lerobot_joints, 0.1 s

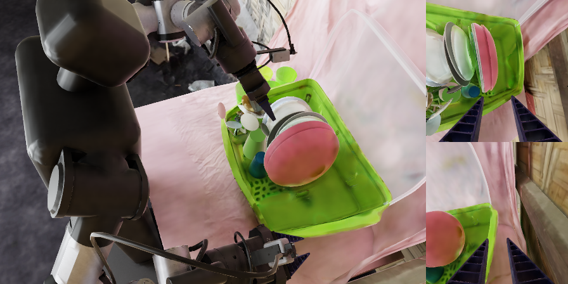R joints 26 -22 -51 -148 -67 57 -89, 327 -415 298, 96 -4 -29, -9 -99 -15, 31. L joints -76 33 -33 -109 63 87 17, 412 -94 321, 39 -56 -73, -22 -83 52, 45. Camera 88 -497 1026, 19 47 -86, 93 -38 0
{"right_j1.pos": 25.8, "right_j2.pos": -21.8, "right_j3.pos": -51.5, "right_j4.pos": -148.3, "right_j5.pos": -66.5, "right_j6.pos": 57.2, "right_j7.pos": -89.3, "right_grip.pos": 30, "left_j1.pos": -75.6, "left_j2.pos": 32.5, "left_j3.pos": -32.8, "left_j4.pos": -109.3, "left_j5.pos": 63.1, "left_j6.pos": 86.9, "left_j7.pos": 17.4, "left_grip.pos": 43}

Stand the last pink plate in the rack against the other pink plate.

{"done": true}
